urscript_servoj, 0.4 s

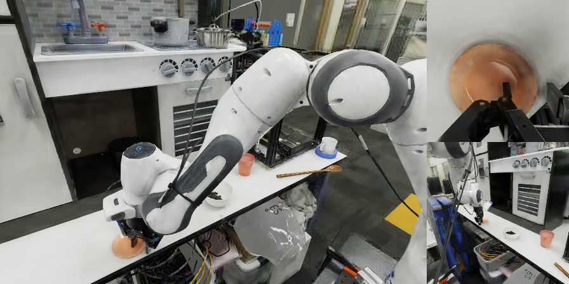R joints 20 38 14 -107 -17 149 -77, 559 364 14, 11 5 -99, -86 -49 -12, 44. Camera 84 522 626, 65 -59 -48, -65 -76 4
servoj([0.3460, 0.6691, 0.2401, -1.8639, -0.2898, 2.6083, -1.3495])
rq_move(127)

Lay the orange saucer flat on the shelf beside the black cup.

servoj([0.3486, 0.6743, 0.2364, -1.8635, -0.2918, 2.6149, -1.3482])
rq_move(177)
